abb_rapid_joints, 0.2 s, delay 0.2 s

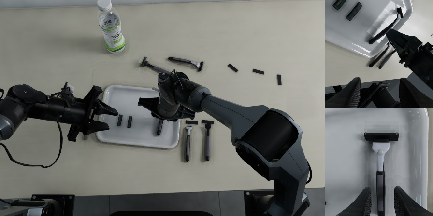R joints 43 117 -76 8 49 53, 280 -18 44, 3 12 -99, -25 -96 -13, 28. L joints -1 86 -42 -57 63 -7, 234 131 158, 5 -73 -68, 59 -53 61, 46. Camera -6 -13 863, 36 0 -93, -2 -100 -1
T_ROB_R: MoveAbsJ [42.9,116.9,-75.7,7.8,49.0,52.6], vmax, fine, tool0;
T_ROB_R: g_MoveTo 27.7;
T_ROB_L: MoveAbsJ [-1.4,86.2,-42.2,-57.1,62.9,-7.1], vmax, fine, tool0;
T_ROB_L: g_MoveTo 46.2;

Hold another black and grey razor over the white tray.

T_ROB_R: MoveAbsJ [43.1,119.6,-74.0,9.0,44.3,51.6], vmax, fine, tool0;
T_ROB_R: g_MoveTo 28.2;
T_ROB_L: MoveAbsJ [-1.4,86.2,-42.3,-57.1,62.9,-7.1], vmax, fine, tool0;
T_ROB_L: g_MoveTo 45.1;
